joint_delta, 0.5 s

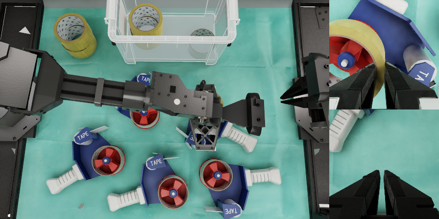R joints 3 -53 62 -1 52 2, -6 -279 152, -1 50 -87, 100 3 1, 0. L joints -5 39 -29 0 67 -4, -53 -102 81, -1 -20 -98, -100 3 1, 6. Camera -133 3 687, 19 1 -98, 1 -100 -1

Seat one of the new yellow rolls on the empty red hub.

L501506502498502501515
